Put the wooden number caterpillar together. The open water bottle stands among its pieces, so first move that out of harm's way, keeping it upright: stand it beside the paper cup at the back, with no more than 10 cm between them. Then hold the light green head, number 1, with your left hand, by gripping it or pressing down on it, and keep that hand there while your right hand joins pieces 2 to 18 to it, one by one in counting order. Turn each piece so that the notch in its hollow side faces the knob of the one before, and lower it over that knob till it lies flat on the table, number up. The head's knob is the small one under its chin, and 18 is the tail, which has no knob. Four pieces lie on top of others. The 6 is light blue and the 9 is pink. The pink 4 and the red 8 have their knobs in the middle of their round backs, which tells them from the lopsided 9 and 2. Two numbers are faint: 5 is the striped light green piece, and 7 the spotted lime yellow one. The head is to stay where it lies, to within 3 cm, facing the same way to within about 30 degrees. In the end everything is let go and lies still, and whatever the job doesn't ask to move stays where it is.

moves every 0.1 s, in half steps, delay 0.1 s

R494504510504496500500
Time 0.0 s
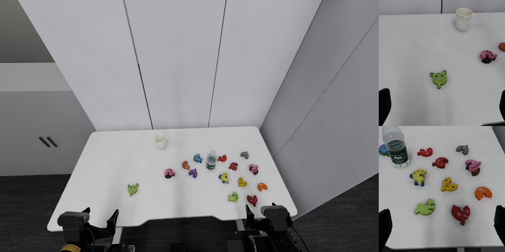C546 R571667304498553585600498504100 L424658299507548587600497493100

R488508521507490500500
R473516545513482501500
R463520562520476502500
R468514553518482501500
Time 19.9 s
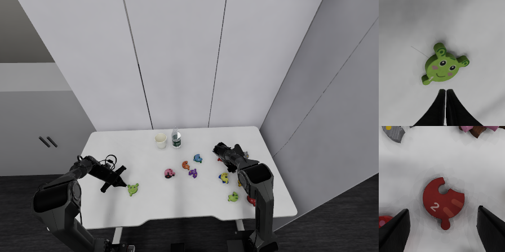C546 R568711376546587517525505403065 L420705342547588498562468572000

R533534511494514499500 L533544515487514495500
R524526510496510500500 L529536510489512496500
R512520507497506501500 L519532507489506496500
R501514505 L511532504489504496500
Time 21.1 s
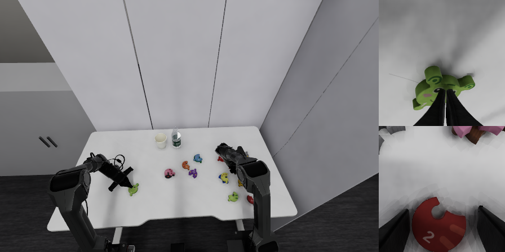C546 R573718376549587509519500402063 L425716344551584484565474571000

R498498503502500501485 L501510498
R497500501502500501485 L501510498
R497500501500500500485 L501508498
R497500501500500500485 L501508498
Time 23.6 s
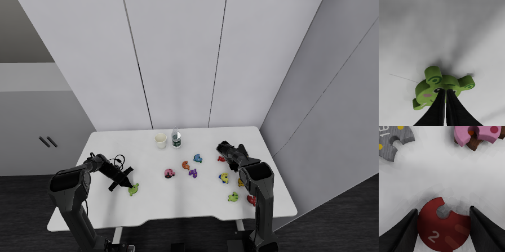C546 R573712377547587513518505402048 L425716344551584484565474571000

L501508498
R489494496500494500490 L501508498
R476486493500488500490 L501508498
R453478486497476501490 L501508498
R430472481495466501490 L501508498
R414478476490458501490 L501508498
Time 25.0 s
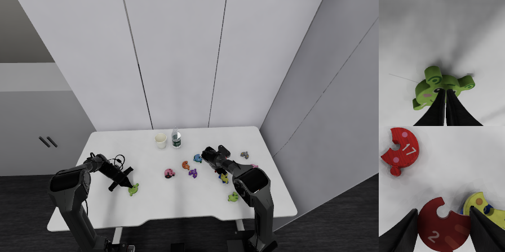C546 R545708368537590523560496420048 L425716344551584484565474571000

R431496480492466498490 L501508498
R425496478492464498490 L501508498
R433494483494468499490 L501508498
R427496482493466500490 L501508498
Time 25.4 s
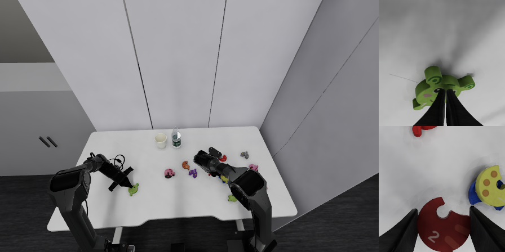C546 R535708364534591526574492433048 L425716344551584484565474571000

R422496479493464500490 L501508498
R430498481494468499490 L501508498
R425500478494466499490 L501508498
R420502478492464498490 L501508498
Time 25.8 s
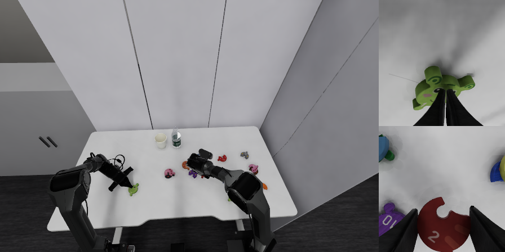C546 R523706361528592529585491447048 L425716344551584484565474571000

R426504479492466498490 L501508498
R423504477494464499490 L501508498
R419504475494464499490 L501508498
R425504478496466500490 L501508498
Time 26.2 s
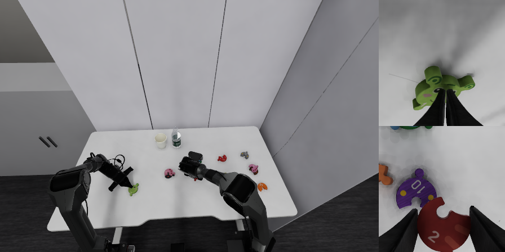C546 R511707358522593530593489464048 L425716344551584484565474571000

R419504475496466500490 L501508498
R417502476496464500490 L501508498
R418502477496466500490 L501508498
R416502473497466501490 L501508498
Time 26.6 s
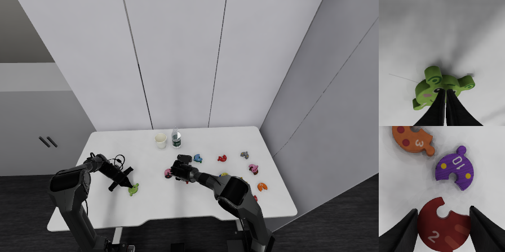C546 R499706354516593532598489483048 L425716344551584484565474571000

R414502472497464501490 L501510498
R416502473497466501490 L501508498
R414502472497464501490 L501508498
R412502471499466502490 L501508498
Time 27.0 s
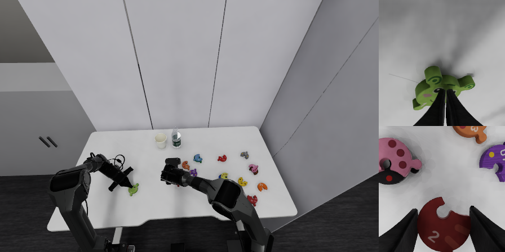C546 R486706350509594533600490501048 L425716344551584484565474571000

R412502471498466503490 L501508498
R411502470500466504490 L501508498
R409502469500464504490 L501508498
R409502469500464504490 L501508498
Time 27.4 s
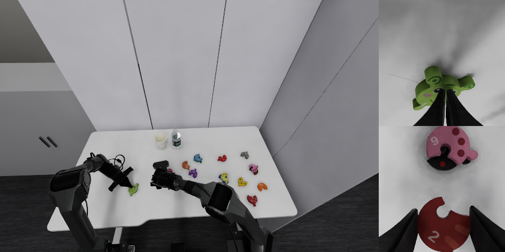C546 R472706345500594533598493519048 L425716344551584484565474571000

R407502468501464505490 L501508498
R407502468501466505490 L501508498
R407500468503466507490 L501508498
R437500476502476504490 L501508498
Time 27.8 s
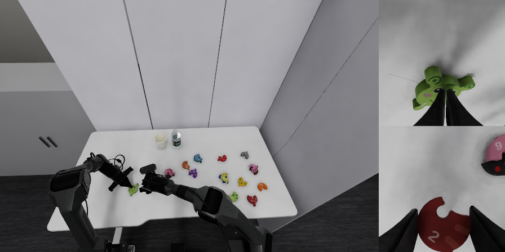C546 R459706341492594533594496535048 L425716344551584484565474571000

R437500476501476505490 L501508498
R427500475503474507490 L501508498
R412500471504468509490 L501508498
R408500466504466512490 L501508498
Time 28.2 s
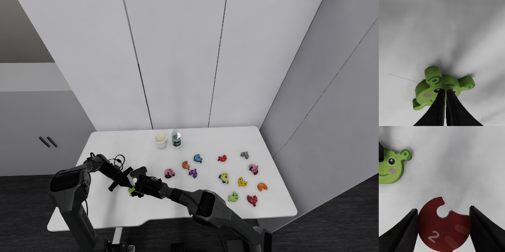C546 R449706338485593532588498547048 L425716344551584484565474571000

R408500463506466513490 L501508498
R416498466506470513490 L501508498
R438498475506478510490 L501508498
R450500479507482509490 L501508498
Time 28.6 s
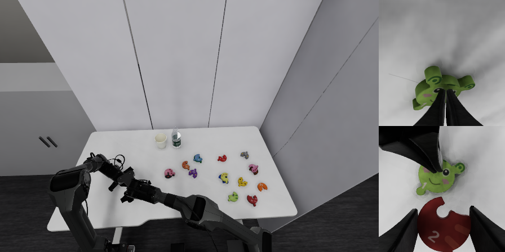C546 R433706333472591531578503563048 L425716344551584484565474571000

R455500482507484509490 L501508498
R456500483504486509490 L501508498
R464498486504488509490 L501508498
R475504487502492504490 L501508498
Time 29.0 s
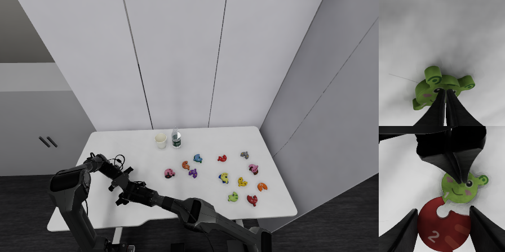C546 R428706331466589531574504568048 L425716344551584484565474571000

R483508490502494501490 L501508498
R489514496 L501508498
R495518497 L501508498
R495512497 L501508498
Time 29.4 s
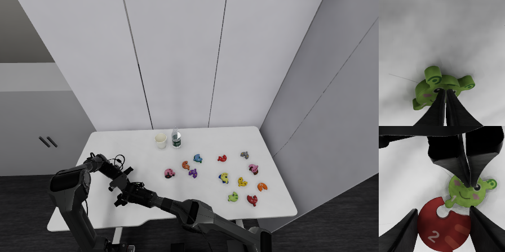C546 R426707331465589531572504569048 L425716344551584484565474571000

R492512498 L501508498
R490504501501498503490 L501508498
R488500500 L501508498
R490502501 L501508498
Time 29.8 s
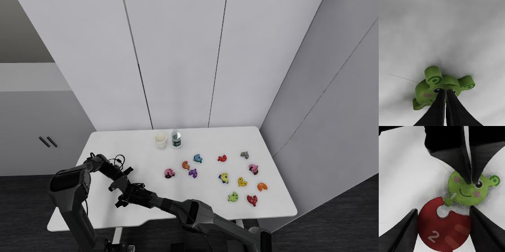C546 R426710331466589530572504570048 L425716344551584484565474571000

R495504501 L501508498
R495504501 L501508498
R495504501 L501508498
R495504501 L501508498
R495504501 L501508498
R495504501 L501508498
R495500501 L501508498
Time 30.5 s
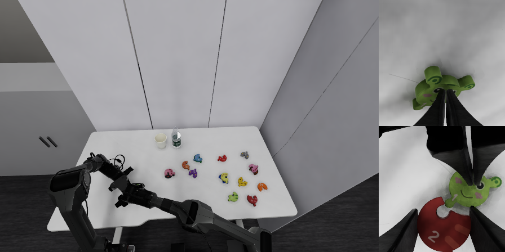C546 R426710331466589530572504570048 L425716344551584484565474571000

R495498501 L501508498
R496494502 L501508498
R497494501 L501508498
L501508498
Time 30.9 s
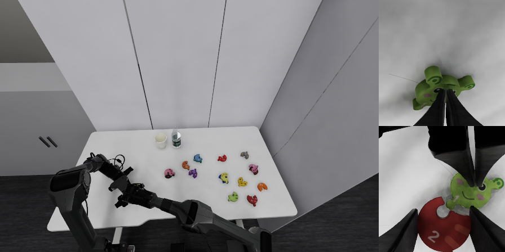C546 R425711331465589530571504570048 L425716344551584484565474571000

L501508498
L501508498
L501508498
R502500504500504500490 L501508498
R503500507500506500490 L501508498
R505502508500508500490 L501508498
R508508510500510500490 L501508498
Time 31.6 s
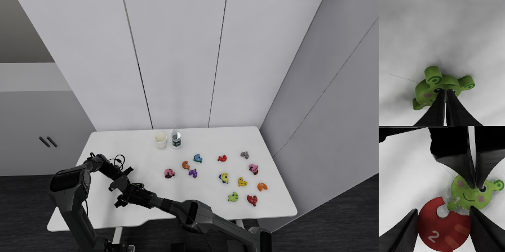C546 R425710331464588530571505570048 L425716344551584484565474571000

R510514511499510497490 L501508498
R510516511499508497490 L501508498
R508510510 L501508498
R508508507 L501508498
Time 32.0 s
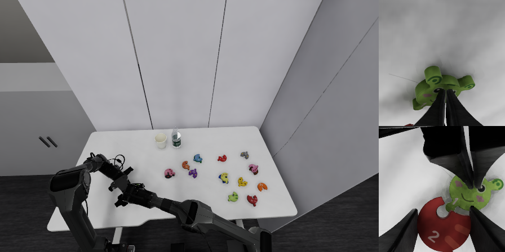C546 R425711331465588531573506568048 L425716344551584484565474571000

R506508506 L501508498
R506506506 L501508498
R507506504 L501508498
R507506504 L501508498
R507506504 L501508498
R502500504 L501508498
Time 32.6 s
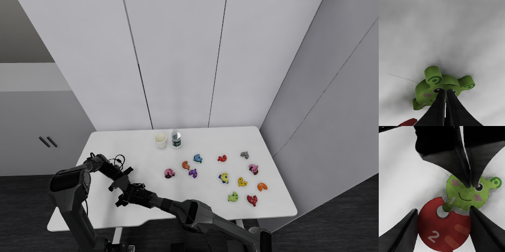C546 R426712332466589531574505567048 L425716344551584484565474571000

L501508498
L501508498
L501508498
L501508498
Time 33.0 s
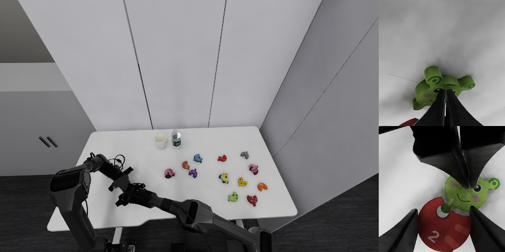C546 R426712332466589532574505567048 L425716344551584484565474571000

L501508498
L501508498
L501508498
L501508498
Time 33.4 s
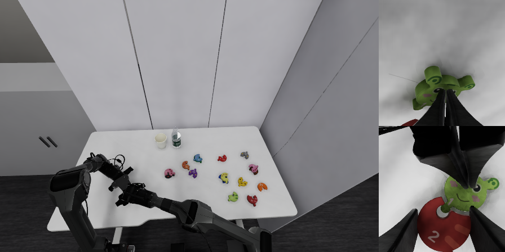C546 R426712332466589532575505566048 L425716344551584484565474571000

R502502501 L501508498
R502502501 L501508498
R502504501 L501508498
R502504501 L501508498
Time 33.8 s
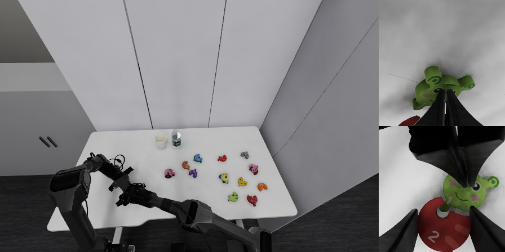C546 R426713332467589531575504566048 L425716344551584484565474571000

R497502501 L501508498
R495498501 L501508498
R495494501 L501508498
R496494500 L501508498
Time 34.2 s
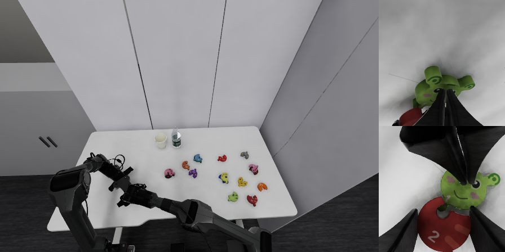C546 R427715332468589531575504566048 L425716344551584484565474571000

R496494500 L501508498
R496492500 L501508498
R496492500 L501508498
R496492500 L501508498
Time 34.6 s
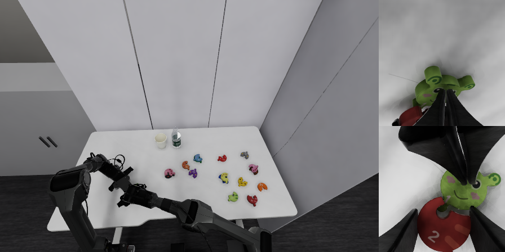C546 R427715332468589531575504566048 L425716344551584484565474571000

R496492500 L501508498
R497494501 L501508498
L501508498
L501508498
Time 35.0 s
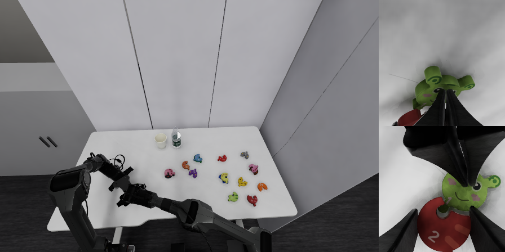C546 R426714332467589532575505566048 L425716344551584484565474571000

L501508498
L501508498
R500498500 L501508498
R500496500502498501490 L501508498
R498498499 L501508498
R497502501 L501508498
R497506501 L501508498
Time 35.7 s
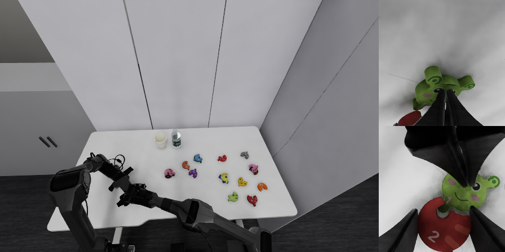C546 R426714333466588532574505567048 L425716344551584484565474571000

R498508499 L501508498
R501508498499500497490 L501508498
R501508498 L501508498
R501510498 L501510498
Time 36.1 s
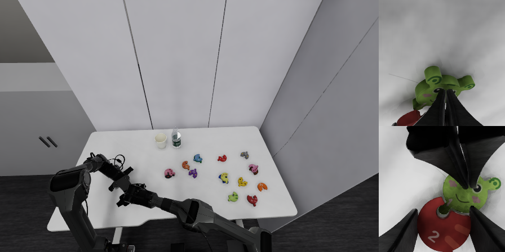C546 R426713333465588532574505567048 L425716344551584484565474571000

R504514498 L501508498
R504518498 L501508498
R504520498 L501508498
R504520498 L501508498
R504520498 L501508498
R504518498 L501508498
R502518497 L501508498
R502518497 L501508498
R504518498 L501508498
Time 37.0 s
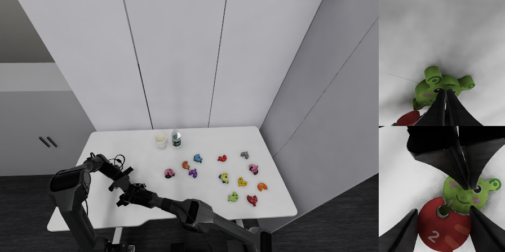C546 R426714333465588532574505567048 L425716344551584484565474571000

R501512498 L501508498
R501506498 L501508498
L501508498
L501508498
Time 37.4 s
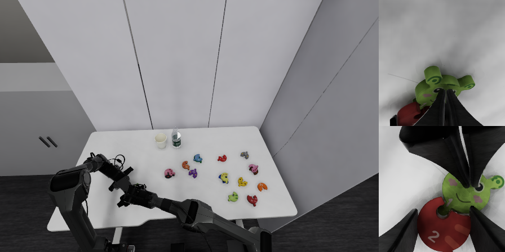C546 R426716333466589532574504567048 L425716344551584484565474571000

L501508498
R498502499502500501490 L501508498
R498504499504500500490 L501508498
R499504497506500501490 L501508498
R499502497506500501490 L501508498
R499502497504500500514 L501508498
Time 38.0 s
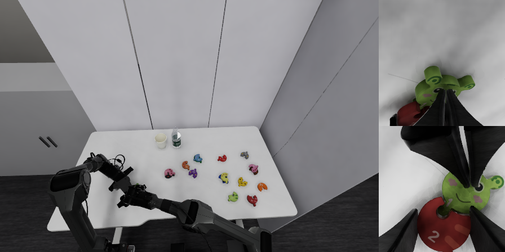C546 R426716333466588534574503567048 L425716344551584484565474571000

R498502499502500501508 L501508498
L501508498
L501508498
L501508498
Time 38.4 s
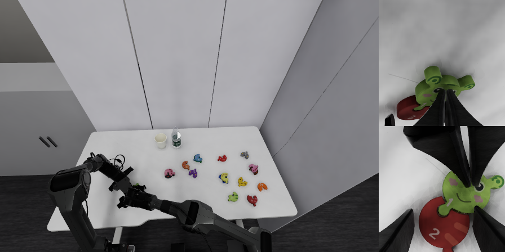C546 R426716333466587535575502567056 L425716344551584484565474571000

L501508498
L501508498
R500492500 L501508498
R500484500 L501508498
R501470498502500504500 L501508498
R501454498501500505500 L501508498
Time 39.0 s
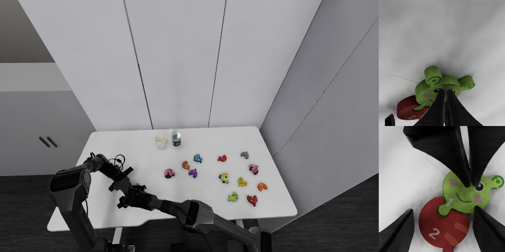C546 R426716332466587535574502567056 L425716344551584484565474571000

R517450510500508504507 L501508498
R532450521498514503507 L501508498
R555458537494522499500 L501508498
R571466549492528498500 L501508498
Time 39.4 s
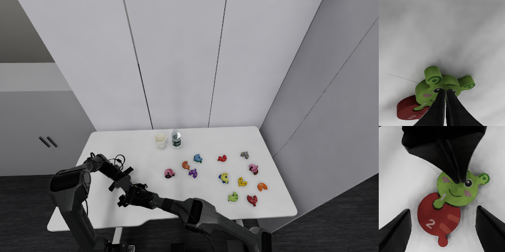C546 R429710333467587536577503564062 L425716344551584484565474571000

R570472551493528496500 L501508498
R573480549493530496500 L501508498
R575486547491532495500 L501508498
R574490544491530495500 L501510498
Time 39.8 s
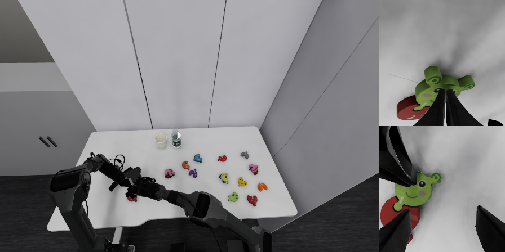C546 R440708341473589537586505551062 L425716344551584484565474571000

R577490546491532495500 L501508498
R582490547491532495500 L501508498
R575492542492530493500 L501508498
R577492543493532496500 L501508498
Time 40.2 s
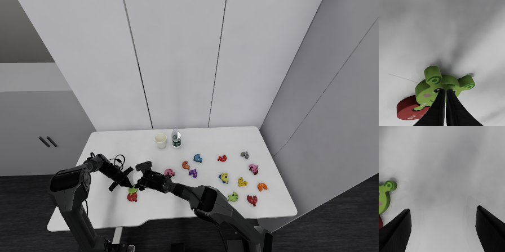C546 R451707348481591536593505536062 L425716344551584484565474571000

R579494543493534496500 L501508498
R574492540493532496500 L501508498
R575492542495532497500 L501510498
R579492543495534497500 L501508498
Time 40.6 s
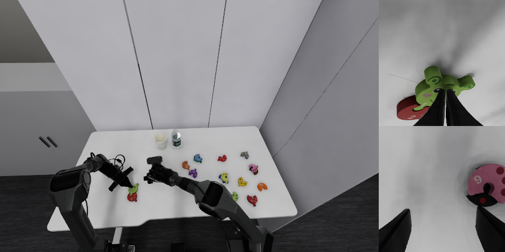C546 R461708354488593536598505521062 L425716344551584484565474571000

R572492539495532497500 L501508498
R575492542495534497500 L501508498
R579490543495534497500 L501508498
R572490536495530497500 L501508498
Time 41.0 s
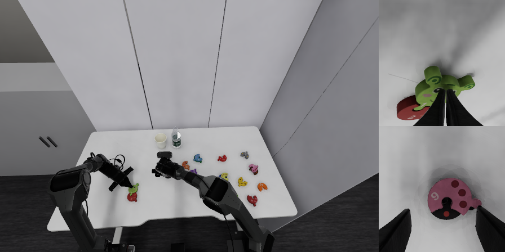C546 R473708362494593535600505502062 L425716344551584484565474571000

R575494538495532497500 L501508498
R573498537495534497500 L501508498
R569500532495532497500 L501508498
R562502528495528497500 L501508498
